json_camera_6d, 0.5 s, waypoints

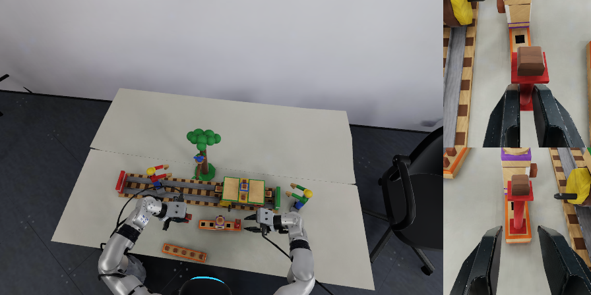R 94 277 1004, -89 16 43, 9 -86 50, 30. L -125 254 989, 69 40 61, -11 88 -45, 9. Camera 1073, 1 -49 -87
{"right": {"position": [0.094, 0.277, 1.004], "rotation": [-0.453, -0.481, -0.751, 0.088, -0.862, 0.499], "gripper": 0.030}, "left": {"position": [-0.125, 0.254, 0.989], "rotation": [0.716, -0.246, -0.653, -0.110, 0.885, -0.453], "gripper": 0.009}}

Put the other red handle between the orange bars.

{"right": {"position": [0.094, 0.277, 1.004], "rotation": [-0.452, -0.481, -0.751, 0.089, -0.863, 0.498], "gripper": 0.030}, "left": {"position": [-0.083, 0.258, 0.994], "rotation": [0.580, -0.348, -0.736, -0.081, 0.875, -0.477], "gripper": 0.000}}
